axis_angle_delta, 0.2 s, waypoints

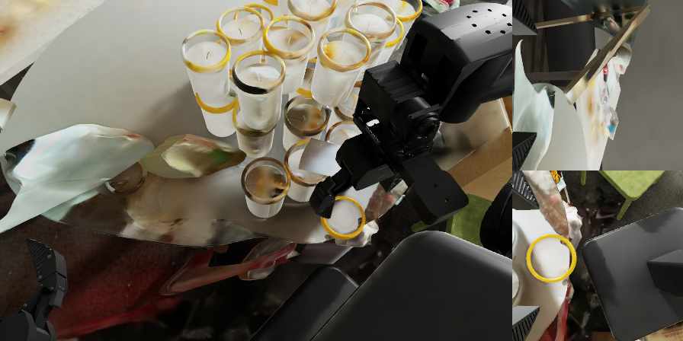R 185 -223 86, -12 5 -99, 34 94 0, 108. L 479 237 173, 95 -15 -27, -16 -99 -1, 108. Camera 159 35 686, 29 -28 -92, -70 -72 0

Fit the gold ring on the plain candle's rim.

right position: -0.3 0.2 -1.4; rotation: -0.40 -0.92 0.00 3.0
